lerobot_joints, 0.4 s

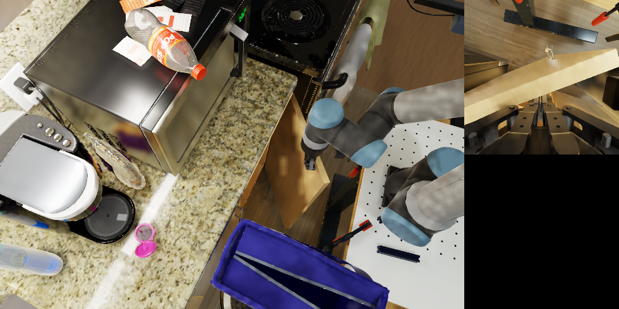R joints -203 -90 148 -145 -92 145, 321 2 370, -6 -2 -100, -22 97 0, 1. Camera 412 457 1310, 14 -38 -91, -94 -34 0
{"j1.pos": -202.6, "j2.pos": -89.8, "j3.pos": 148.1, "j4.pos": -145.4, "j5.pos": -92.2, "j6.pos": 144.6, "grip.pos": 1}

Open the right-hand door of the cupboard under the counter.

{"j1.pos": -208.0, "j2.pos": -92.2, "j3.pos": 150.6, "j4.pos": -145.9, "j5.pos": -92.5, "j6.pos": 135.6, "grip.pos": 0}
